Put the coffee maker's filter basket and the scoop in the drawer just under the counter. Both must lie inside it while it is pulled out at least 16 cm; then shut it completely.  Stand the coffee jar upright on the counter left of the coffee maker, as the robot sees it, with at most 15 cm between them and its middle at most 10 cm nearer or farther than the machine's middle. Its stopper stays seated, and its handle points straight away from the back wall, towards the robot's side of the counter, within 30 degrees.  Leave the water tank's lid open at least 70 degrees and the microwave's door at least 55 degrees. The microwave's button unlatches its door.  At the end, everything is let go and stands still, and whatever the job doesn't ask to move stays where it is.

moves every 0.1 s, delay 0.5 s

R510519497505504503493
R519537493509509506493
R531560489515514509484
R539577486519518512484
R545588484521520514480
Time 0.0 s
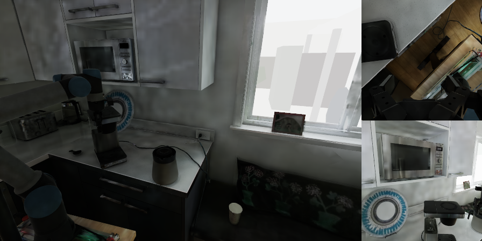C521 R391594464497600499543501410085

R548594482523522515482
R549596482524522515480
R549598481524523515482
R549598481524523515480
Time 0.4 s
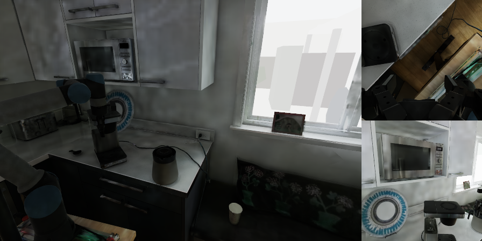C521 R397603462492599508536511407078

R549598481524523515482
R549598481525523515480
R549598481525523515482
R545596485527521513483
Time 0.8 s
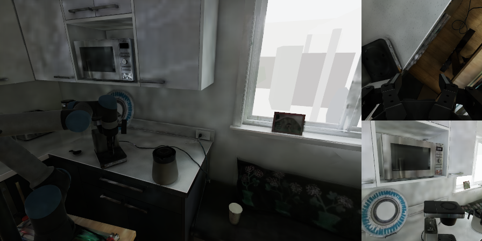C521 R409626458483594529516532406060

R541594488528519511485
R530589497532514506490
R521584504536510500492
R511576511538506495500
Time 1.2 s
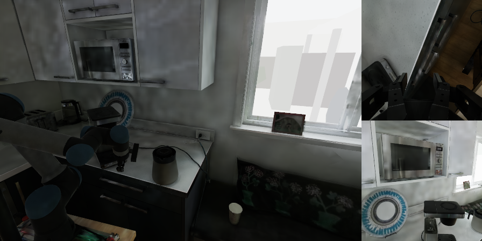C521 R421649454480584551494550414042

R504569516538504491500
R500550514529503492500
R498533510520502494500
R497518506511502496500
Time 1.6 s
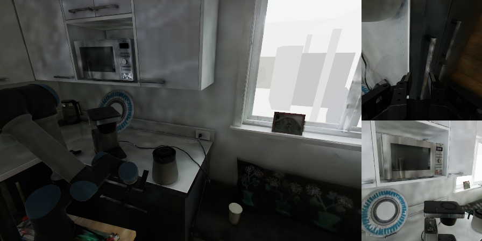C521 R431669451482570569479566428028

R497509504506501498500
R497504502
R497502502
R498501501
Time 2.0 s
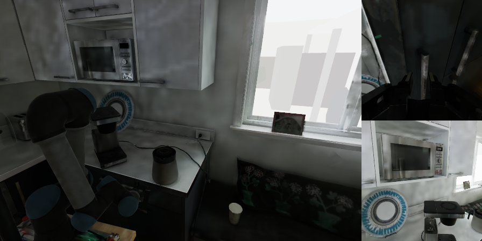C521 R433687454488545588482587453026

hold
hold
hold
hold
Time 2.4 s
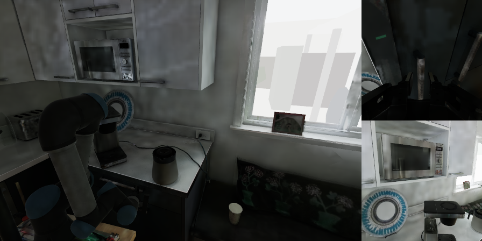C521 R433689455490541591483589458026

hold
R500503507
R499506513
R499509520
R498512525
R497513525
R497513524
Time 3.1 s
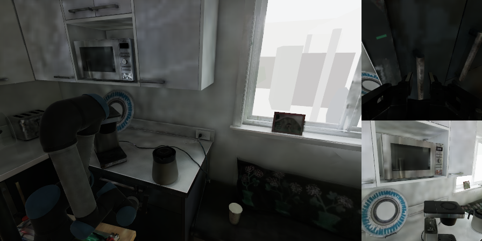C521 R432689455490540591483589458026

R496511515
R496509505
R494505493
R492503484
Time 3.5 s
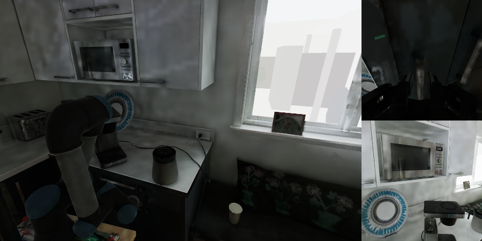C521 R432691460490541591483589458026

R491501477
R489500473499500500500
R491500478492500503500
R494499485486500505500
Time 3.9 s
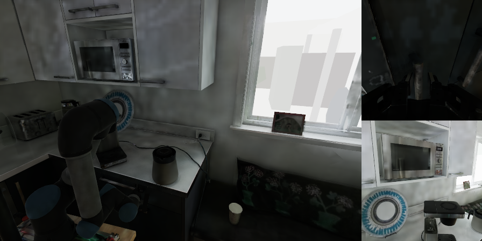C521 R432694463490541591483589458026

R496499492480500508500
R498499497475500510500
R499499500475500510500
R499499501475500509500
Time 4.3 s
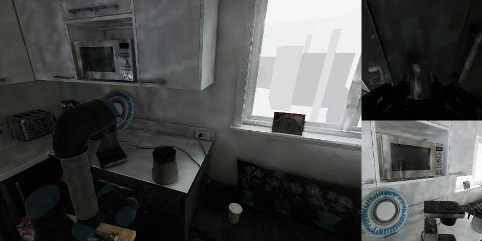C521 R430694459490541591482589458026

R499500498481500507500
R498501496486500505500
R497502491491500503500
R496502488495499501500
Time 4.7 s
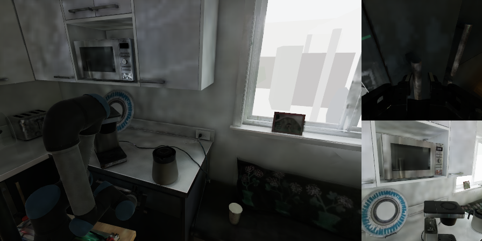C521 R429694456487554583476579444026

R492502479496499501500
R489501471496499501500
R486500461495499501500
R483499454495500502500
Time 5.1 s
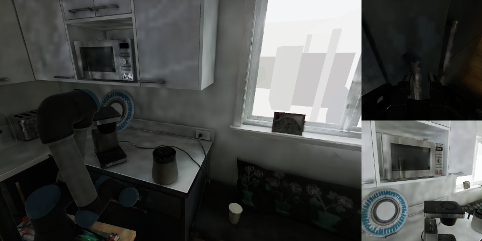C521 R428693456483565574472569433026

R481499450494500502500
R480498447494500502500
R480498447494500502500
R480498447494500502500
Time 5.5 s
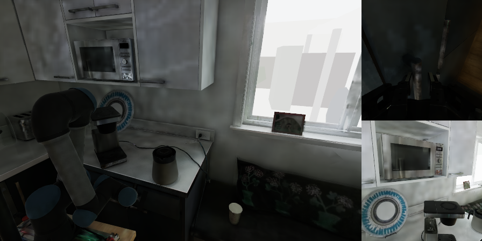C521 R426694451482567572471566431026

R480498448495499502500
R480498449495499502500
R482498455495499502500
R484498460496500502500
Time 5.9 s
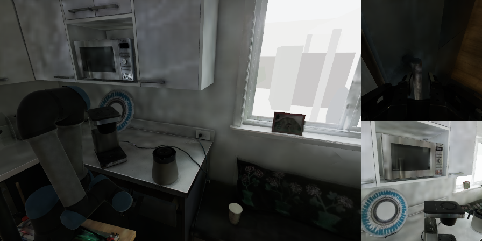C521 R422693439481570568470562428026

R489498471497500501500
R493499481
R496499490
R498499495
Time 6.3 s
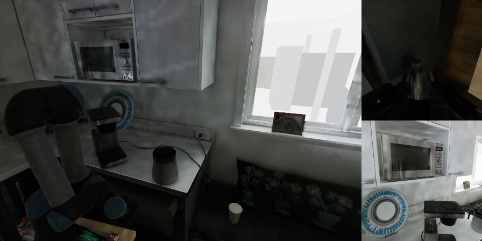C521 R417693426479573565469558425026

R499500498
hold
hold
hold
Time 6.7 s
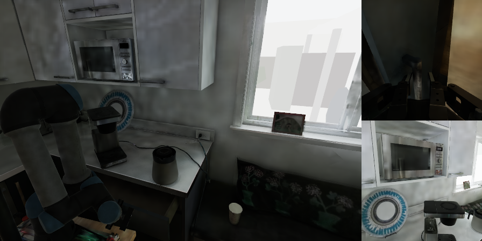C521 R415692420479574563468556424026

hold
R502493497
R505485493
R508472486
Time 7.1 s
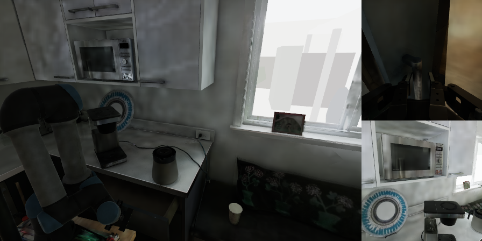C521 R414692419479574563468556423026

R510460480
R504444498500500500505
R497431519500500500505
R488421542500500500511
R481415559499500499511
R470416570497499498513
R460418576495499496512
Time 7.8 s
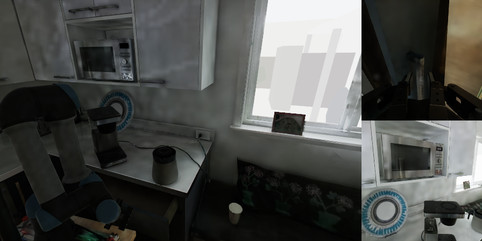C521 R416685416479574563468556423026

R444427578491498493513
R431436579487497490512
R419450574484497488512
R412461569481496486511
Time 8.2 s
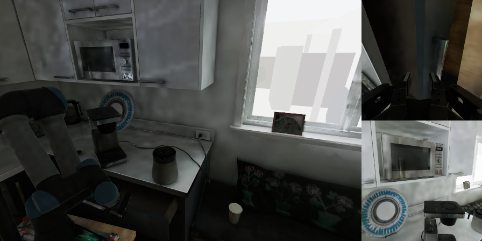C521 R413667426479575563468555423035

R410470562481496485511
R411476557481496484510
R411479555481496483511
R409480556481496483509
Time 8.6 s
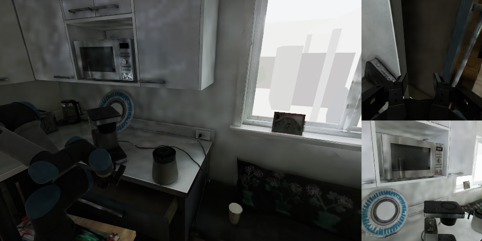C521 R400650445482582555473549417047

R403481561479495482511
R396481566478495481510
R390484573478495479511
R386488579478495478510
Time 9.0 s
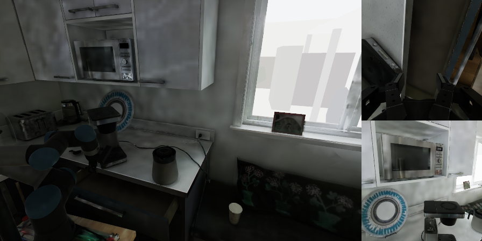C521 R382645457488591540480537409055

R387495584481496477509
R391502586484496478507
R398510588487497478505
R405516589490498479500
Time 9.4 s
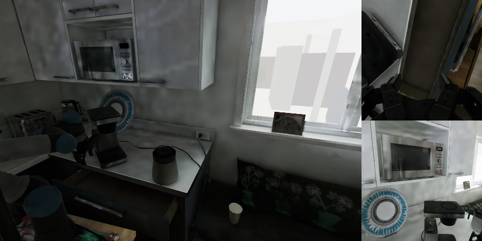C521 R360640471500598520489520403067

R413523590493498480500
R419527591496499480500
R423531592498499481500
R426533592499500481500
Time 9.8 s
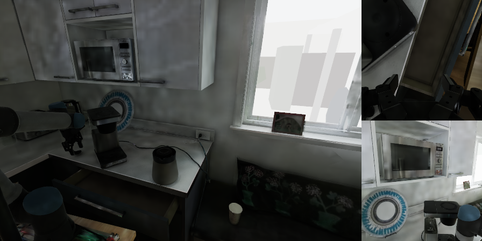C521 R335638491518598504494505400075

R438541584499500483500
R451548575499500485500
R474554553500500489500
R494557534500500493500
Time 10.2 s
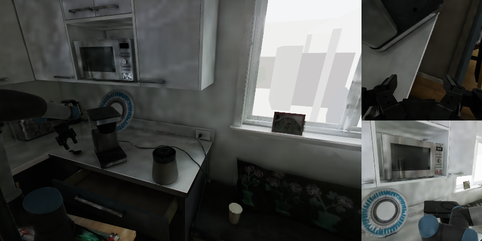C521 R317642511532595499496500400076

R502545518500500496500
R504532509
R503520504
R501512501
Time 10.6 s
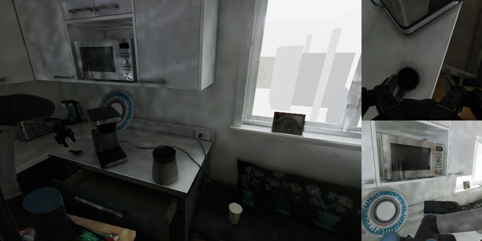C521 R303650531546589498496500400076

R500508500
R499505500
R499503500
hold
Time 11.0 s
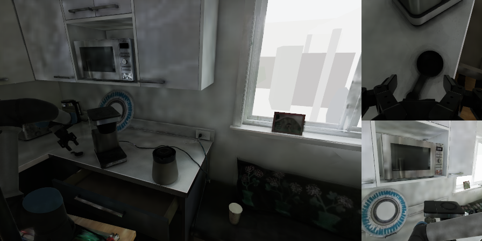C521 R303661538550586498496500400076

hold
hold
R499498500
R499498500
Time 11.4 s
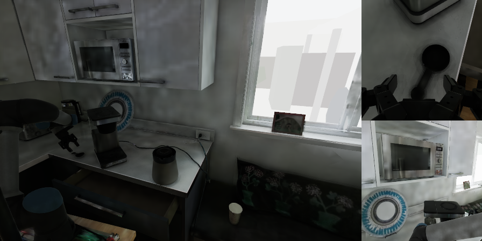C521 R303663538550586498496500400076

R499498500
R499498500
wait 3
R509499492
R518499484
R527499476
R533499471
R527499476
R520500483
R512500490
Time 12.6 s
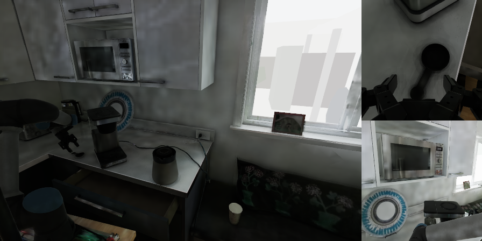C521 R303663537550586498496500400076

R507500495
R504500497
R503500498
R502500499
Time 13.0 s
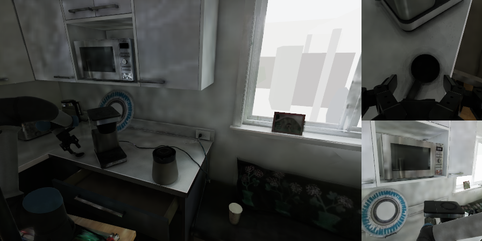C521 R310663531550587498496500400076

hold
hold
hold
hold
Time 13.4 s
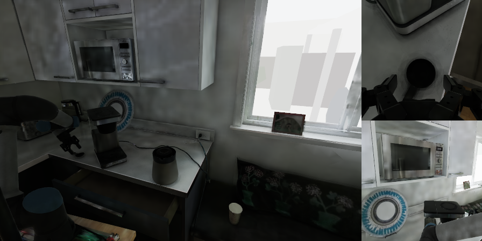C521 R311663530550587498496500400076

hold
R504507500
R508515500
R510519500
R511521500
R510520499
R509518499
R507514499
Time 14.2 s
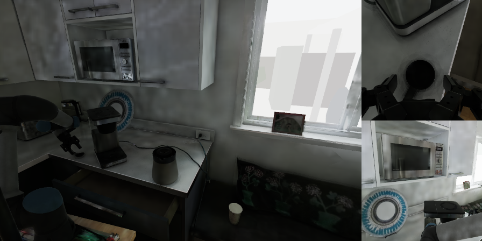C521 R312664530550586498496500400076

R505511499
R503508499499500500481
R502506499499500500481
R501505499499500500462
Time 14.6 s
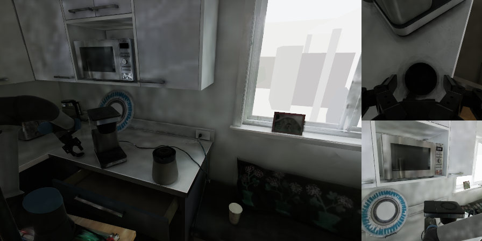C521 R314667530550587498496501400076

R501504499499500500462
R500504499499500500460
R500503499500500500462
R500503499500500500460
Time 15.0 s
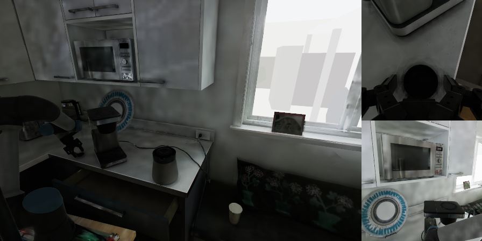C521 R315669530550587498496501400076

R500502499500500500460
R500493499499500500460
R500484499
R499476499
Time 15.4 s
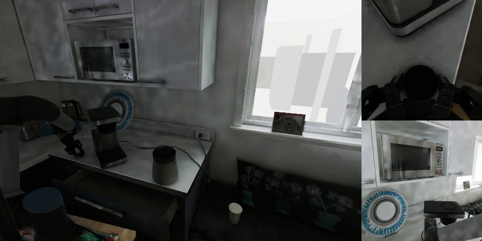C521 R316670530550587498496500400055

R499468500
R499472501
R499478501
R499485501
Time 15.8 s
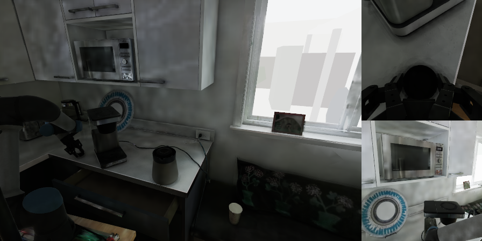C521 R316670530550587498496500400055

R499490501
R499493501
R499496501
hold
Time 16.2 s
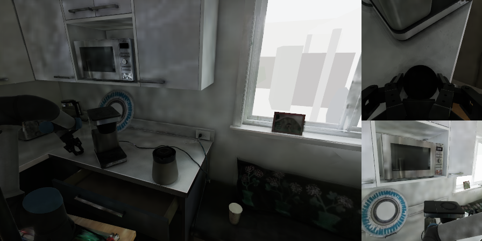C521 R316664529550586497496499400055

hold
R499502500
R499502500
R500502500
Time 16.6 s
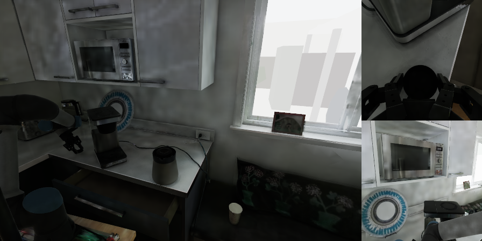C521 R316661529550586497496499400055

R500502500
R500502500
R500502499
R500502499
R500502499
R500502499
R500502499
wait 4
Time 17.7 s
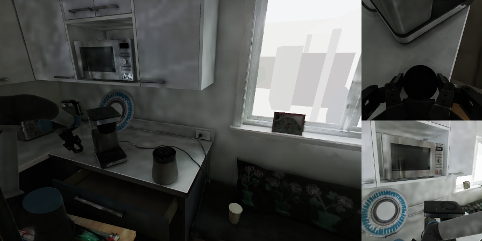C521 R315661530550587498496500400055

hold
R503488483500495500490
R505477467500490500490
R520476446501478500490
R534478431501468500490
R546484420501459500490
R555490414501454500490
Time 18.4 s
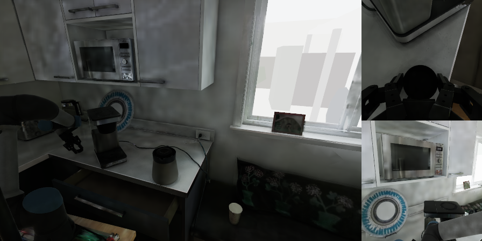C521 R315662529550587497496499400055

R557499416501453500490
R556508419501454500490
R543523439501466499490
R529536458501476499490
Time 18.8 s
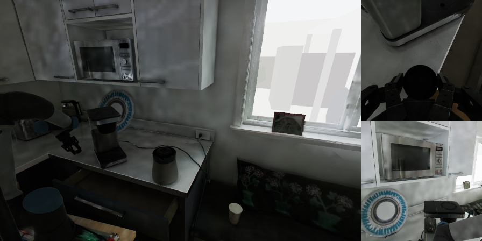C521 R320657516549587507515499401055

R517548477501486499490
R510556490501493500490
R506562498501497500490
R505565502
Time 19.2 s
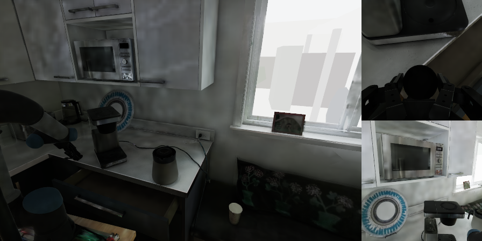C521 R334658496543587525551499414055

R504566504
R504567505
R503565505
R503564506
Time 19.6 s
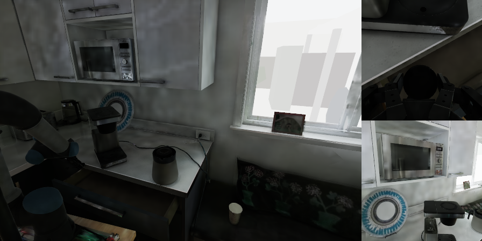C521 R338670490540587530561499421055

R503561506
R503558506
R503549505
R502540504
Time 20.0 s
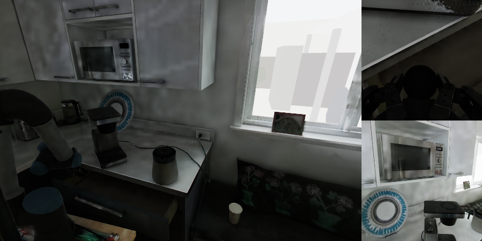C521 R338686491540587530561500421055

R501527503500500500514
R501516503501500500513
R501508503501500500513
R501504503501500500513
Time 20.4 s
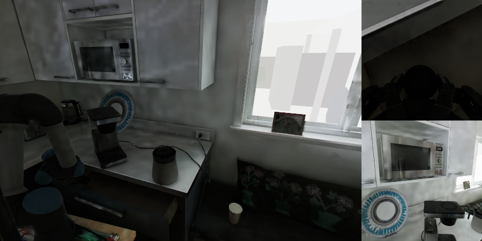C521 R339701492540587530561499421055

R501501503501500500513
R501500503
R500499503
R500499502
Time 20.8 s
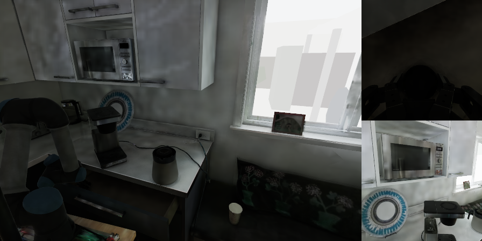C521 R339707492540587530561499421055

hold
hold
hold
hold
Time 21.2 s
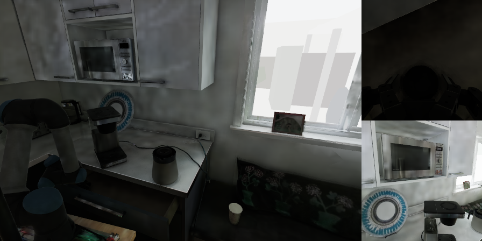C521 R339708493540586531561500421068

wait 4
R499484498
R499469497
R498452496
R498440494
R497430493
R497423492
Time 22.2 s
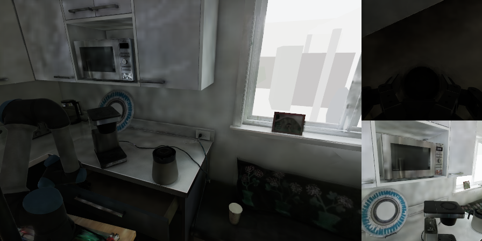C521 R339707493540586531561500421068

R497417492
R497414491
R503407493507499497500
R509401495515498495500
